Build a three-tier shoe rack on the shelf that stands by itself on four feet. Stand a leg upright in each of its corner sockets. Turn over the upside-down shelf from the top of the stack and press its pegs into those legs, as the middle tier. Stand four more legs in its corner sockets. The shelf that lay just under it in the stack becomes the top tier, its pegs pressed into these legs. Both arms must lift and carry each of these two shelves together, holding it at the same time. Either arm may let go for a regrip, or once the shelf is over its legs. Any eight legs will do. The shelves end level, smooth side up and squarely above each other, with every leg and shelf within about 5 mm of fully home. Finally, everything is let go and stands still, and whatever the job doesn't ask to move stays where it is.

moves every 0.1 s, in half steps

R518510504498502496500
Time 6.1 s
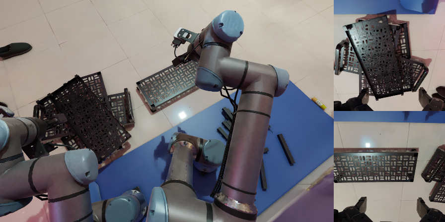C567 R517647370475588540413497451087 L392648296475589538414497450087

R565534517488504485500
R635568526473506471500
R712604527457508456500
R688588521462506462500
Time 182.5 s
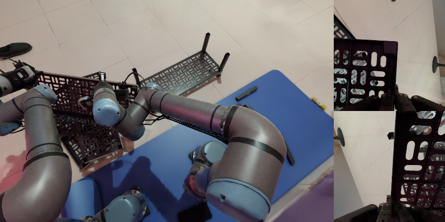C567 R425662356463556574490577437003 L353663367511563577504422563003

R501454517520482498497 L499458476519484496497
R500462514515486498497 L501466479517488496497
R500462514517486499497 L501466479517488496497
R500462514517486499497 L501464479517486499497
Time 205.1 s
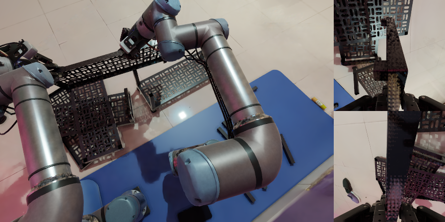C567 R450646377435575506535537414022 L394645355546573551465463586022

R543510506513500506490 L545510507513500506490
R545510507515500507490 L546512505515500507490
R547510508515500507490 L548512506515500507490
R547510508515500507490 L548512506515500507490
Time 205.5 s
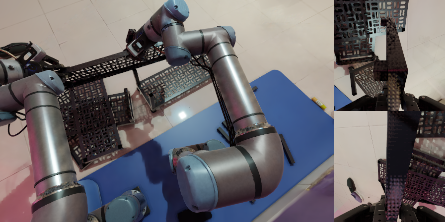C567 R455647378433573510534543416022 L400646355545571555466457584022

R547510508515500507490 L548512506515500507490
R536508506511500505490 L537510504511500505490
R536510506511500505490 L537512504511500505490
R537510504513500506490 L540512504511500505490
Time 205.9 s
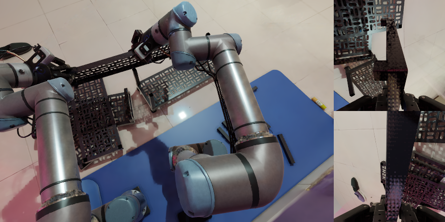C567 R460648379431571514533547418022 L404647356543569558467452581022

R541512507513500506490 L542512505513500506490
R543512506516500505490 L546514505513500506490
R545512507516500505490 L546514505515500507490
R546512505516500505490 L548514506516500505490
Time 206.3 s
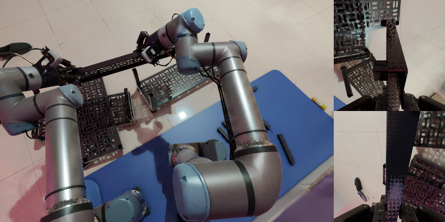C567 R465649380430569518532553421022 L409648357542567562468447579022

R548512506516498505490 L549514505516500505490
R548512506515498507490 L549514505516500505490
R537510504513500506490 L538510503511500505490
R537510504513500506490 L537512504511500505490
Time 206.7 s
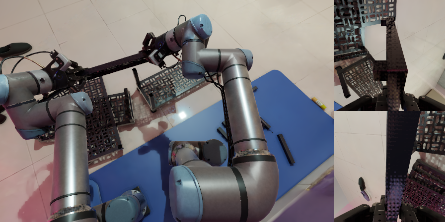C567 R470650380428566522531558425022 L415650357540563566469441575022

R537512504513500506490 L537512504513500506490
R540512504515500507490 L540514504513500506490
R543512506515500507490 L545514504515500507490
R545514504515500507490 L545516504515500507490
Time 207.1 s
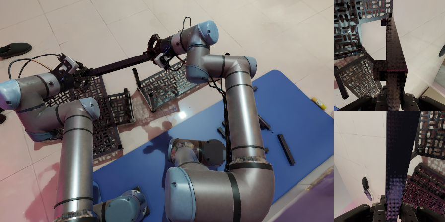C567 R475652381427563525529563428022 L420651358539561569471437572022

R546514505515500507490 L546516505515498507490
R546514505515500507490 L547516504515498507490
R546514505515500507490 L547516504516500505490
R536510503513500506490 L536512503511500505490
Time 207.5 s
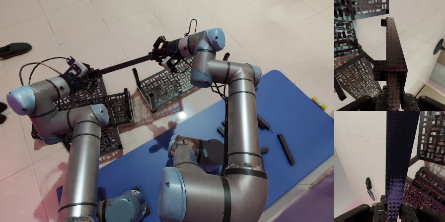C567 R481653382425559530527569433022 L426653358537557574473431567022

R536512503513500506490 L536514503513500506490
R537512504513500506490 L537514504513500506490
R539514506513500506490 L540516504513500506490
R543514506516500505490 L543516503516500505490
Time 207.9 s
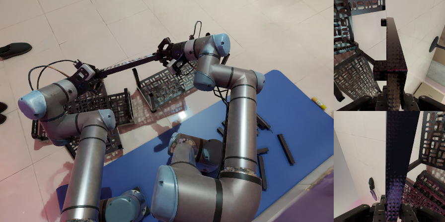C567 R485655382424556532526573436022 L430654359536554576474427564022

R543516506516500505490 L545516504516500505490
R546516505517500506490 L547518504516498505490
R546516505516500508490 L547518504515498507490
R546516505516500508490 L547518504515498507490
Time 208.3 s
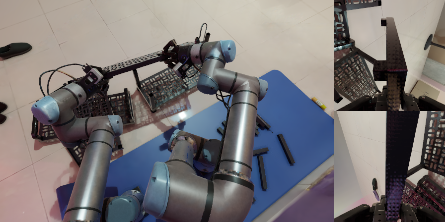C567 R491657383422551536524578442022 L436656360534549580476422558022

R545516507516498508490 L545518504516498508490
R543516506515498507490 L545518504516500508490
R543518506515498507490 L545518504517500506490
R545518507515500507490 L545520504517500506490
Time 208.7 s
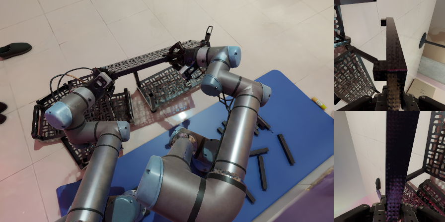C567 R496658384420546539522582448022 L441658360532545583478418552022

R545518507516500508490 L546520505516498505490
R545518507516500508490 L546520505515498507490
R545518507516500508490 L546520505515498507490
R543518506516500508490 L545520504515498507490
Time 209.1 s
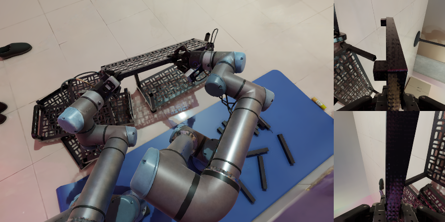C567 R501660384419542541520586452022 L446659361531540586480414547022

R542518508515498507490 L545522504515498507490
R542520508515498507490 L545522504515498507490
R543520510515498507490 L543524506515498507490
R543520510516498508490 L543524506515498507490
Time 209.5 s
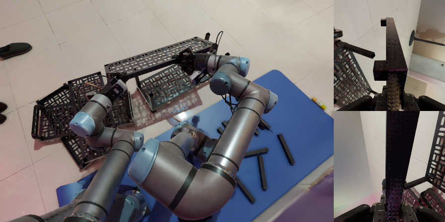C567 R507663385418536544517590459022 L452662361529535589483410541022

R543520510516498508490 L545524507515498507490
R543518510517498506490 L546522505516498508490
R543518510517498506490 L546522505516498508490
R543518510517498506490 L545522504516498508490
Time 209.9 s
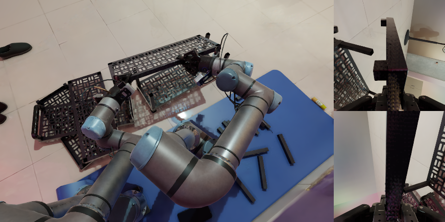C567 R512665387416531545515593466022 L457664362527530592485407534022

R533514507511498505490 L536518503511500505490
R532516509511498505490 L533520504511500505490
R532516509511498505490 L535520505511498505490
R534518510513498506490 L537522504513498506490
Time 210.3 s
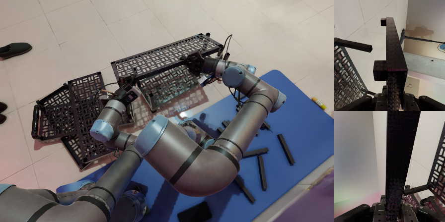C567 R516667387415526546514595471022 L462666363526525593487405529022

R538520512515498507490 L541524507515496507490
R539522513515498507490 L542526505515496507490
R539522513514498508490 L543526506515496507490
R539522513514496508490 L543526506515496507490
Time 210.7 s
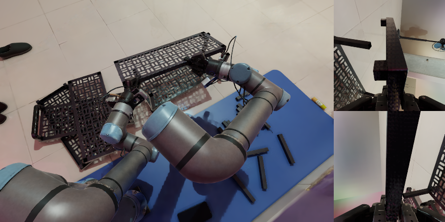C567 R521670389414521547511597477022 L467669363524520595489403523022

R539522513514496508490 L543526506515498507490
R531516510512496507490 L535520505511498505490
R530518512513496506490 L535522505510498506490
R530518512513496506490 L535522505510496506490
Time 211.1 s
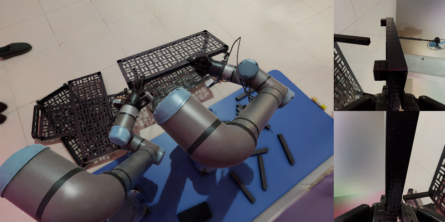C567 R525672390413516546509598482022 L471671364523515596491402518022

R531522515513496506490 L536526506512496507490
R534524517513496506490 L538528507512496507490
R534524517512496507490 L541530507512496507490
R536524518512496507490 L541530507514496508490
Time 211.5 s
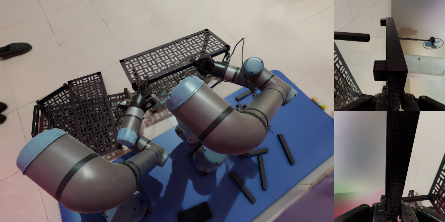C567 R529675392412512546506599488022 L476674365521511597494401513022

R536524518514494508490 L542528508515494507490
R536524518514494508490 L541528509515494507490
R529520514510496506490 L533524507510496506490
R526520514510496506490 L531522507508496505490
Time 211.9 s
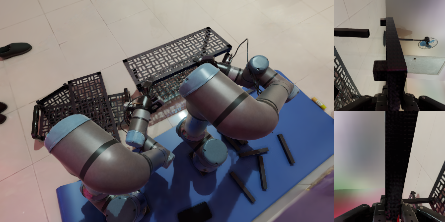C567 R533677394411506544504600493022 L480677366518506598496400507022

R524520515508496505490 L528522508508496505490
R521520515508496505490 L528522508508496505490
R521518515508496505490 L526522507508494505490
R519518514507496504490 L525520506507494504490
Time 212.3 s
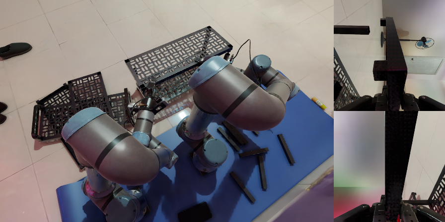C567 R536680396410503543502600497022 L484679367517503599498400503022

R518516513507496504490 L522518507507496504490
R516514512507496504490 L520518506505496503490
R514514511505496503490 L517516506505496503490
R511512512505496503490 L517514506505496503490
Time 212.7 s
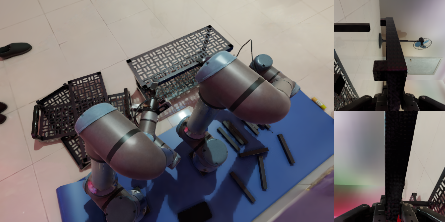C567 R538681398409500542500600499022 L486681367515501599500400501022

R510512511505496503490 L516514505505496503490
R509510508503496502490 L514512504
R509510508 L512512503
R507508507503498502490 L511510505503498502490
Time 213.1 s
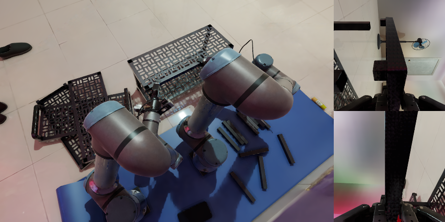C567 R539683399409499541499600501022 L488682368514499599501400499022

R506508506 L510510504
R506506506503498502490 L510508504
R504506505 L508508503503498502490
R504506505 L508508503
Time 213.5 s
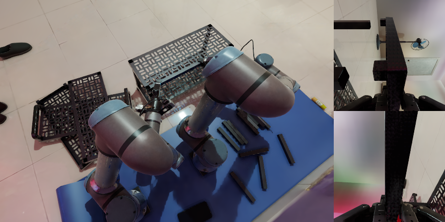C567 R540683399408498540499600502022 L489683368513498599501400498022

R504506505502498501490 L508508503
R504506505 L508508503
R505506503503498502490 L506506501
R505504503 L506506501502498501490
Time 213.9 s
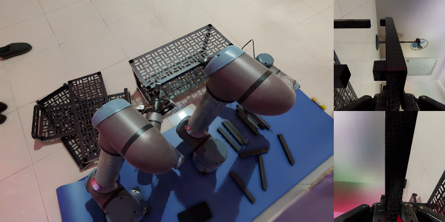C567 R541684400408497540498600503022 L490684368513497599502400497022

R505504503 L506506501
R504504505 L506506501
R504506505502498501490 L506508501503498502490
R504506505 L506508501
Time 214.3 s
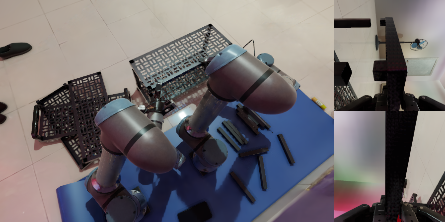C567 R541684400408496539498600504022 L491684369512496599502400496022

R502504504 L505506503
R502504501 L503504502
L502504501
hold
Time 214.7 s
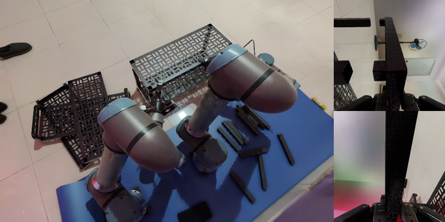C567 R542685401408496539497600505022 L491685369512495599503400495022

hold
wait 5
R500504500 L500504500
R500508500502500501490 L500508500
R500510500 L501512498
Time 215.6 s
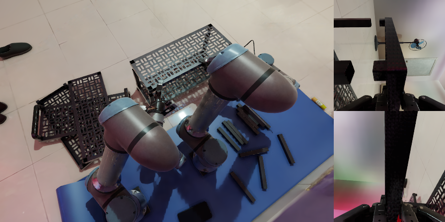C567 R542685401408496539497600505022 L491685369512495599503400495022

R500512500 L501514498502500501490
R500512500 L501514498
R500512500502500501490 L501512498
R500512500 L500512500
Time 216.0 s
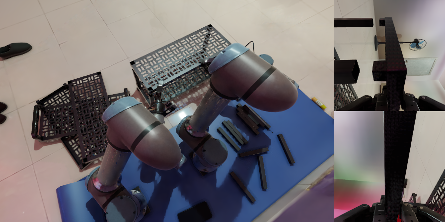C567 R542687401408495538497600505022 L491687369512495599503400495022

R500510500 L500510500
R500510500 L500508500
R500510500 L500508500
R498508499 L500508500
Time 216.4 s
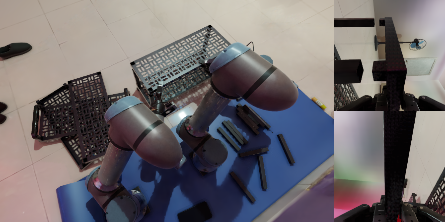C567 R542688401408495538497600506022 L491688369512495599503400494022

R499508497 L500508500
R499508497 L500508500502500501490
R501508498 L500506500
R500508500 L501506498
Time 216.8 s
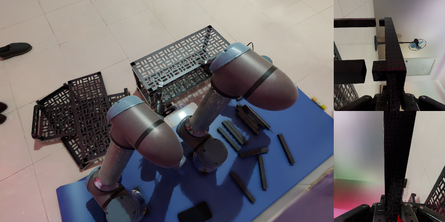C567 R542689401408495538497600506022 L491689369511495599504400494022

R500508500 L501506498
R500508500 L501506498
R500510500 L500506500
R500510500 L500506500
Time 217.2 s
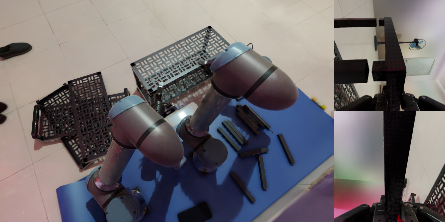C567 R542690401408495538497600506022 L491690368512494599504400494022

R500508500 L500506500
R500506500
hold
hold
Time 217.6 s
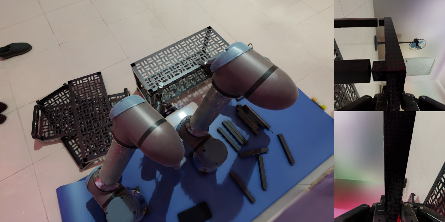C567 R542691401408495538497600506022 L491691368512494599504400494022

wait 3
R501500498502500501490
L500496500
L500496500
R499500497501500503490 L500494500502500501490
L500494500
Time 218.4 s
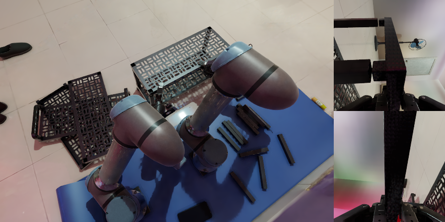C567 R542691400408494538496600506022 L491691368512494599504400494022

L500494500
L500494500
L500496500
L500496500
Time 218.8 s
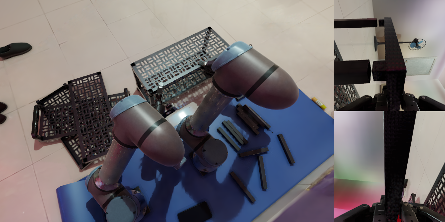C567 R542691400408493539496600507022 L491691368511494599505400494022

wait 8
L501498498
R501500498
R501502498 L501502498
R501504498 L501504498
R501504498 L501504498
R501506498 L501506498
R501506498 L501506498
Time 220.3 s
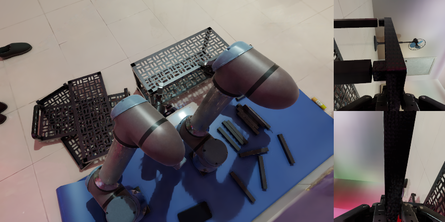C567 R542691400408493538495600506022 L491691368512494599505400493022

R500506500 L500506500
R500508500 L500506500
R500508500 L500506500
R500508500 L500506500
